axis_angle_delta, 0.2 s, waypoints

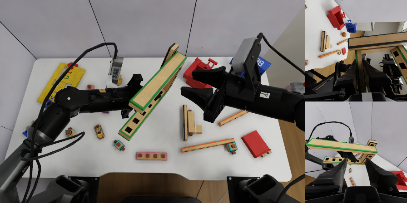R 225 -67 463, 45 83 -33, 81 -53 -25, 55. L 243 21 359, 24 -89 -39, 26 -33 91, 15. Camera 12 8 854, 40 3 -92, 0 -100 -4

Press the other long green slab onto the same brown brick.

right position: 0.4 -0.1 0.2; rotation: 0.34 -0.73 -0.59 1.1; gripper: 5.4
left position: -2.0 0.1 2.3; rotation: -0.42 -0.80 -0.42 5.7; gripper: 0.0
